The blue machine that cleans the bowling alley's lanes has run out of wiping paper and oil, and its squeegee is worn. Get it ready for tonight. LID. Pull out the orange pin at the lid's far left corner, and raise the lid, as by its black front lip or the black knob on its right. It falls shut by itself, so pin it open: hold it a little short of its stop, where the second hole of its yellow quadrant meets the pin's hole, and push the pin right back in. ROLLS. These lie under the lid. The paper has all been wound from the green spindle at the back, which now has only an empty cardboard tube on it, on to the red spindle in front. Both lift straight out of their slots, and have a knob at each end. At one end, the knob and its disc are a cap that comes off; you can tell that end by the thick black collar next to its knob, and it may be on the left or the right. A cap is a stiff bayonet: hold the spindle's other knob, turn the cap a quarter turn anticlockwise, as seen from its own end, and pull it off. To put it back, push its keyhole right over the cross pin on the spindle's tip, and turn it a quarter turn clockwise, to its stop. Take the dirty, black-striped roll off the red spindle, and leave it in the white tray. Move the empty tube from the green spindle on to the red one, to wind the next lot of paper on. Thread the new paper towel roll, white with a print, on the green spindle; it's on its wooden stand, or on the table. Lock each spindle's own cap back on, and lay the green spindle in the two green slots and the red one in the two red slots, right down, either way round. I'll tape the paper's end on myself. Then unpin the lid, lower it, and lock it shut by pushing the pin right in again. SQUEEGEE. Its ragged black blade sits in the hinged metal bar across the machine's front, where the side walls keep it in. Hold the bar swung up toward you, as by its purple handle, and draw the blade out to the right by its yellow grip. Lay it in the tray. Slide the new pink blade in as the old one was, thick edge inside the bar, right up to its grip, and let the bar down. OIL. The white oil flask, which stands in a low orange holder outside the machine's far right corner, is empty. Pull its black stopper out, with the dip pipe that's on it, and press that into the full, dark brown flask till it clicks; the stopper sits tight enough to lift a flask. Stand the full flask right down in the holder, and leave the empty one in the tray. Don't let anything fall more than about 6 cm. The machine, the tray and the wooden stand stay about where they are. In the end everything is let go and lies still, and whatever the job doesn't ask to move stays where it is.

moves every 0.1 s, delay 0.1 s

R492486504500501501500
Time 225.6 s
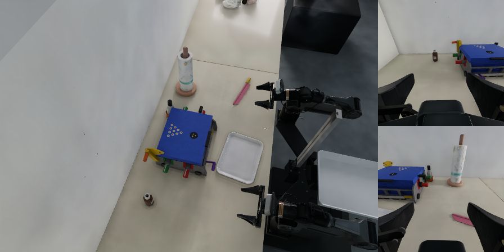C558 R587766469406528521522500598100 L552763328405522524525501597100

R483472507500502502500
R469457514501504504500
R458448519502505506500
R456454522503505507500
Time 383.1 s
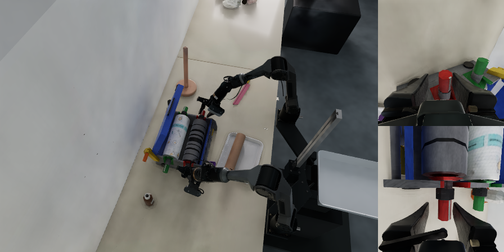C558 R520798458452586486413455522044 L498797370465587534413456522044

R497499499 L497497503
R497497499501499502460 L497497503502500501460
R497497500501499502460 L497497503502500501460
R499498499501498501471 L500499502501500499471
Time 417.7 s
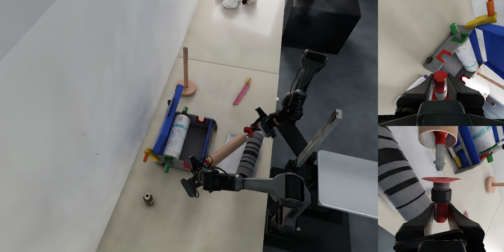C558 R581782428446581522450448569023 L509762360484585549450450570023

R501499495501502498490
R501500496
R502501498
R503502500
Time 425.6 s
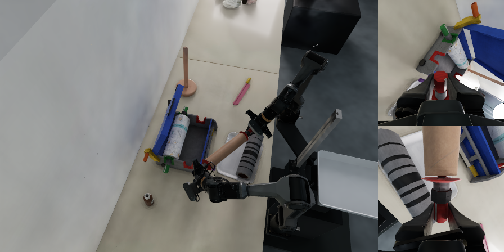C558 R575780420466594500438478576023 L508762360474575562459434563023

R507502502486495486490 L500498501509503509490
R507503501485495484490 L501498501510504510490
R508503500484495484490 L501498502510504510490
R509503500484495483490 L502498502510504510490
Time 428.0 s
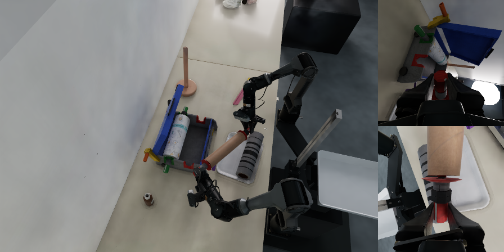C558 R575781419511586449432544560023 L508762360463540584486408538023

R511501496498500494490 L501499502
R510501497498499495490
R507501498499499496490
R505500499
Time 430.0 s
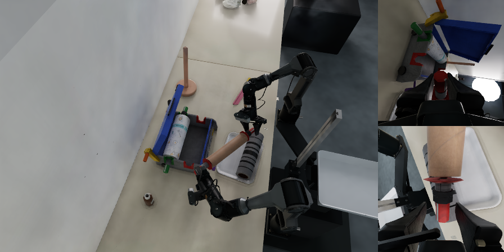C558 R578781418516583447436550559053 L509762361464540585488408538023

R496499500499507517500 L499501499494498496490
R495497498498508519500 L500501500494499496490
R495497498503507519500 L500501499492499495490
R495497499509505518500 L500501499490498494490
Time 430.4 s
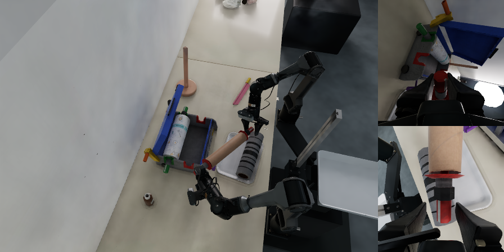C558 R577781418498585447433539564053 L509762360465546581482411542023

R495496500513505517500 L499501499489498492490
R495497502515505516500 L499501499489497492490
R494497503516506516500 L499501498489497492490
R494497503516506517500 L499501498489497492490
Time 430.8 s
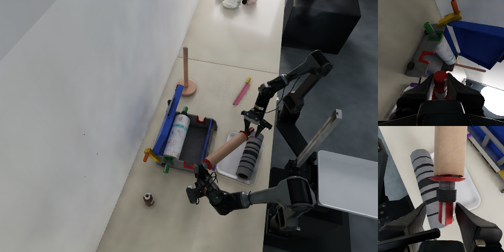C558 R577781417479590461431514571053 L509762361468559574472419552023

R495497503516506517500 L499501498489497492490
R495496503515505517500 L500502498489497491490
R495497504516505517500 L499502498489497491490
R495497504516506516500 L499502497488497492490
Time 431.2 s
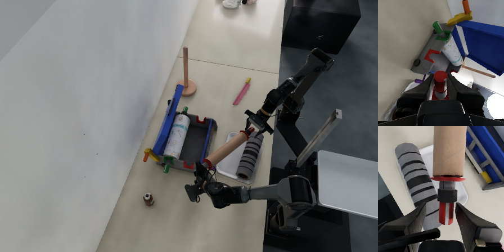C558 R577781418463591481433488574053 L509762360473570566463429560023

R495496504516506517500 L500503498489498491490
R495497505516506516500 L501505498489498490490
R495498507517506516500 L502505498489498490490
R495498507517506517500 L501505498489498490490
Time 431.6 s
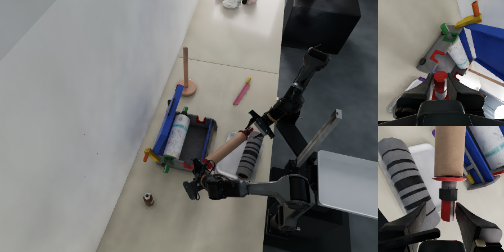C558 R576780418448585496440467573053 L509761360477578558456438565023

R496498506512505512500 L501505499492499493490
R496497506507504507500 L500505499495500496490
R497498504503502503500 L500504499497501498490
R498498503 L499503500
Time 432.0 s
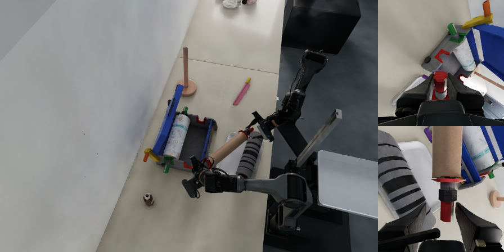C558 R575780419439579507446453570053 L509762360482584552450447569023

R497498503 L499503500
R497498502 L499503500
R498499502 L499502500
R499499501
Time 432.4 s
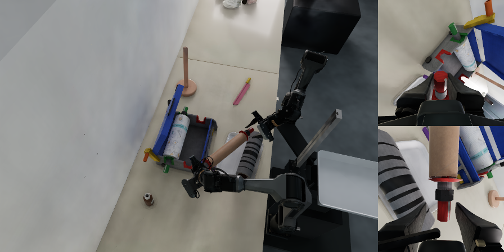C558 R575780420439579508447452570053 L509762360483584551450448569023

hold
hold
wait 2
R498502500499500501500
R496503501498499502500
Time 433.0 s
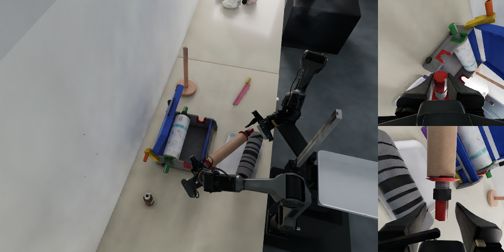C558 R574779420438578508448451570053 L509763360483584551450448570023

R496504501
R498505501
R499504501
R499503500
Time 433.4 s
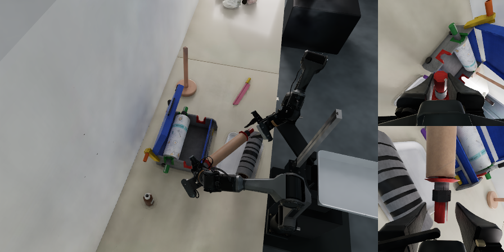C558 R574780420437577507448451570053 L509763360483584551450448570023

R500502500499500500460
R500502500499499500460
R500502500499499499461
R500502500499499499477
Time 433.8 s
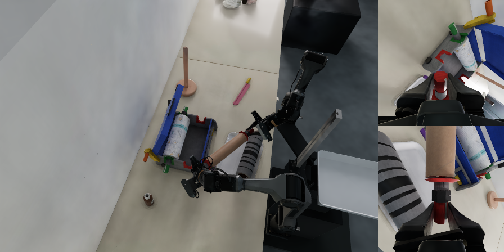C558 R573781420436577507448451570023 L509763360483585551450448570023

R500501500500500499478
R501501500500500500478
R492497510501495499490 L500501500502495500490
R484494520502491497490 L500503500503491499490
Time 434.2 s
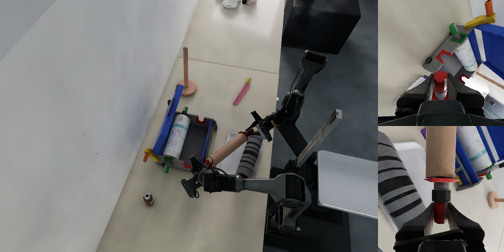C558 R573781420437577506447451570023 L509763360483585550450448570023

R477491528503487497490 L502505500504487498490
R474488529503486497490 L504505500504486497490
R473488529503486497490 L504504501504485497490
R471487529503486498490 L505504502504485497490
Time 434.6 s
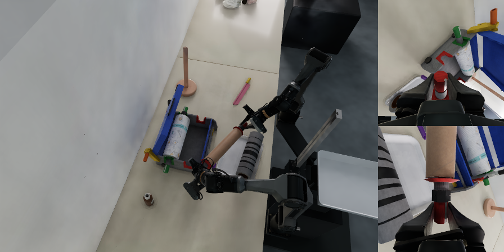C558 R565779430440580500435451558023 L510765360479584551438449559023

R469486528503485498490 L505503503504485498490
R468485528503486498490 L506503503505485498490
R478489518502490499490 L503501501503489499490
R477491517502490498490 L503502501503489499490
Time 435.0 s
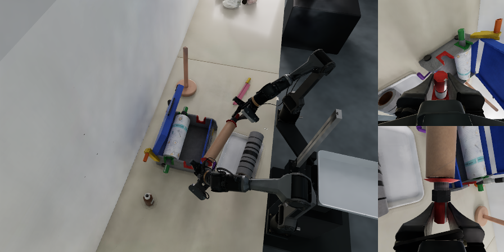C558 R557776439443582495426452547023 L512767361476583551428450548023

R473492520503489497490 L503503503503487499490
R468491524503487496490 L504504504503486499490
R466492523503487495490 L503505507503486498490
R465493521502487496490 L501505508503486498490
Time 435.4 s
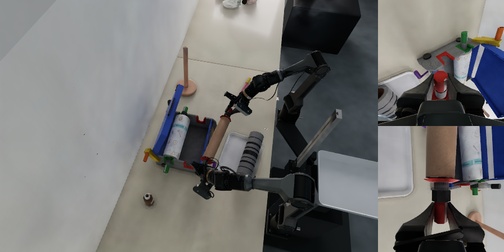C558 R548774446447584491419453535023 L513768363472582550421451537023

R466493519501488496490 L499505508502487498490
R463497516501490497490 L490505508502490499490
R461501513500492497490 L481507509501492499490
R464503510499495498490 L478507509501494499490
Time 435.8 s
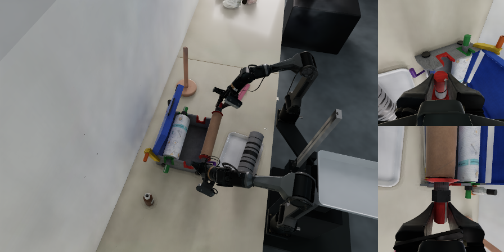C558 R537773453453587487413456524023 L513771366469582548415454525023

R467508508499497499490 L474509509500496500490
R471510506 L473511507
R474510504 L474511506
R479507502498501500490 L478508504
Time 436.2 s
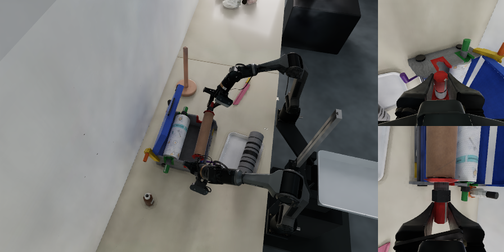C558 R527778456456589486411459521023 L506775369470584546413457523023

R482505501 L481507503
R485504500 L483506502501499503490
R487504499 L485505501
R488503499 L487504501
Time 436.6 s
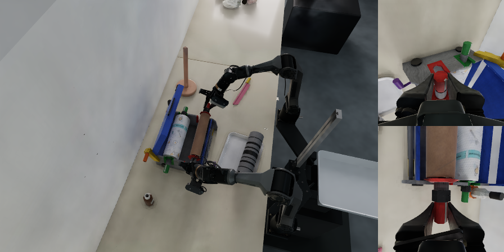C558 R523782458457589486411460521023 L502780370471584546412457523023

R488502498 L488503501
R489503498498500501490 L489504501500499502490
R489504498 L489504500
R491504497 L490504500
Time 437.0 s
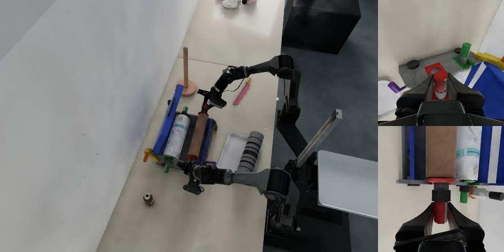C558 R520783458456589486411460521023 L499782371471584547412457522023

R494503496 L493502499
R496502496 L495501498
R497501495 L495500498
R497501495 L495500498
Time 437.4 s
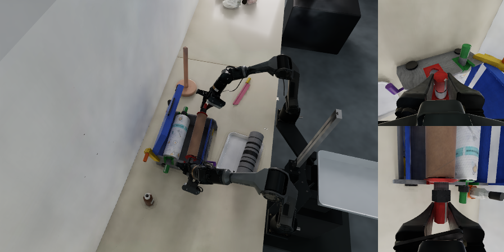C558 R520784459456589486411459522023 L499782371471584547412457522023

R497501495 L495500498
R497501496 L495500498
R498500496 L497500498
R499499498 L498500499
R499497498 L498499500
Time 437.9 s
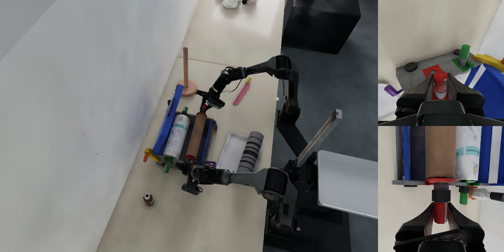C558 R519785458456589485411460522023 L498783371470583546413457522023

R500497499
R500497499
R500498499
R500498499
R500498499
R500498499
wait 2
R501502496 L500503497
R502505492 L500506495
R503511493 L501511496
R504517493 L501516496
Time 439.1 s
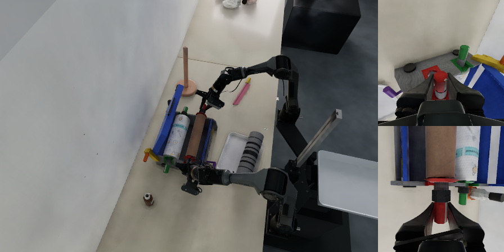C558 R518785458455588485412459522023 L497783371469583547413455522023

R504520495 L502520498
R503522496 L502523499
R502523496 L501523499
R502522496 L501522499
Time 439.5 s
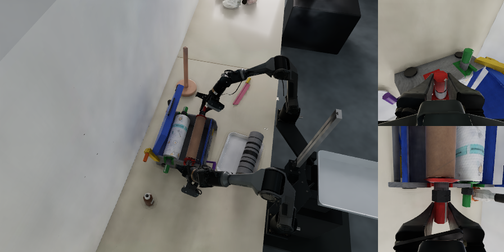C558 R518790458455588485412458522023 L497788370468583547414454522023

R503518496 L501517499
R503516496 L502515499
R503514496 L502514498
R502515496 L502514499
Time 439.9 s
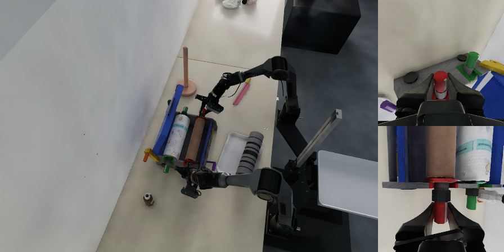C558 R518793458454588485412458522023 L497792370468582547414454522023

R503513496 L502512499
R503513496 L502512499
R502513497 L501512499
R502513497 L502512499
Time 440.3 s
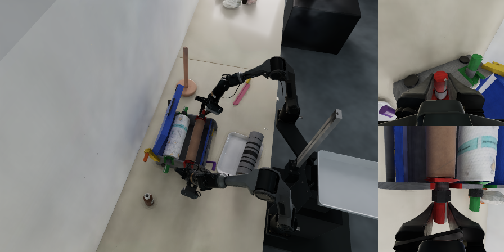C558 R518796458455588485412459522023 L497795370468583547414454522023

R503510497 L502509499
R503508497 L502506499
R503506497 L503505499
R503506497 L503504499
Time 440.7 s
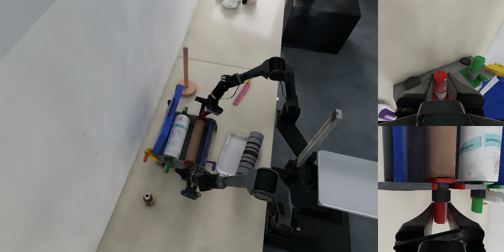C558 R518797458455588485412459522023 L496796370468583547414455522023

R503506497 L502504499
R503506497 L502504499
R503506497 L502504499
R502505497 L502504499
R502504498 L502504499
R502504498 L502504499
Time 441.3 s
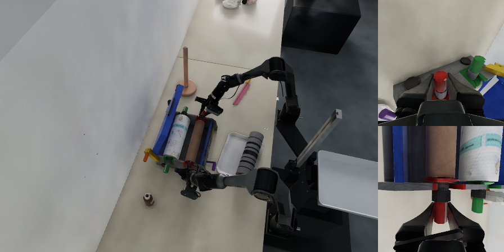C558 R518797457455588485412458522023 L496796370468583547414454522023

R502504498 L502504499
R502504498 L502504499
R502504498 L502504499
R502504498 L502504499
R502504498 L502504499
R502504498 L502504499
R502503498 L502504499
R502504498 L502504499
R502503498 L502504499
R501503498500499498522 L502504499500499498522
R501503498500499498522 L502504499500499498522
R501503498500499498518 L502504499500500498518
R500498505 L504502500
R499497507 L504500501
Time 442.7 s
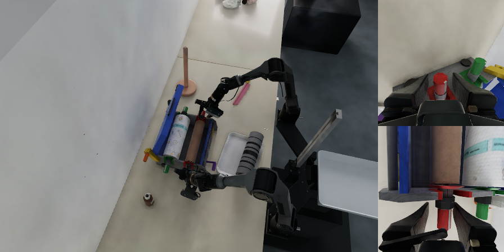C558 R518799455456589484411460521044 L496797370468583546414454522044

R499497506 L504500501
R499497506 L503500501
R506485508 L508488493
R512473510500502500500 L513476486
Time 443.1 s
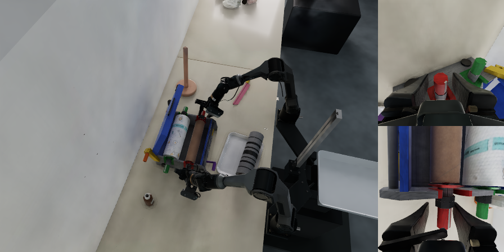C558 R519799455457589484411461521044 L496797370468583546413455521044

R518465511497507499492 L511473475494505505500
R522464511495513497492 L506475469488509510500
R522472509493518495495 L502484467484512513500
R520479508492521494500 L500491469483514514500
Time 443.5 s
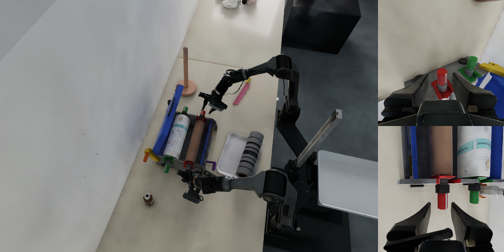C558 R524789459458589484412464530036 L499790362467584543416453528044

R518484507491522493500 L498495472483515515500
R517485506491522493500 L495495474482515516500
R515486503491522494500 L493495476482515516500
R514485500492521495500 L493495478482515516500
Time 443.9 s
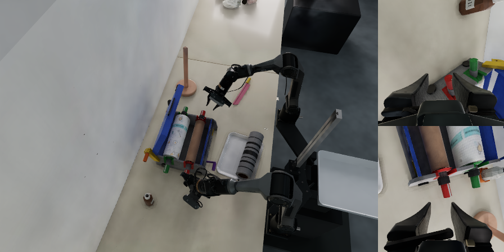C558 R529783461462591486419475553036 L500789354462586534428450548044

R512486498492522495500 L493496482482516515500
R512488497492522494500 L493497486483517515500
R511489494493522494500 L493499489483518514500
R510489492493522494500 L494500491483519513500
